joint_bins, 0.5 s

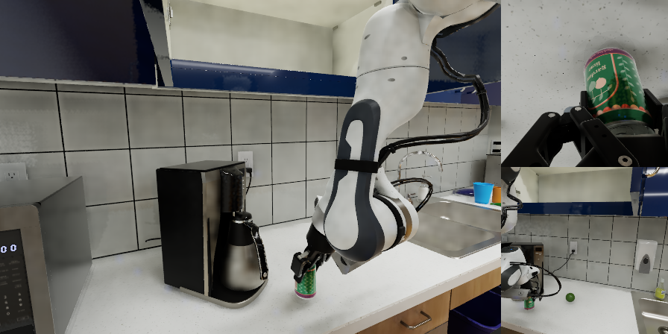R joints 10 21 5 -159 6 207 -8, 452 105 78, 41 9 -91, -23 97 0, 55. Camera -45 467 443, 91 -39 -13, -40 -92 -2

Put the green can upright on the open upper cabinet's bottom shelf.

105 60 148 129 133 60 126 47
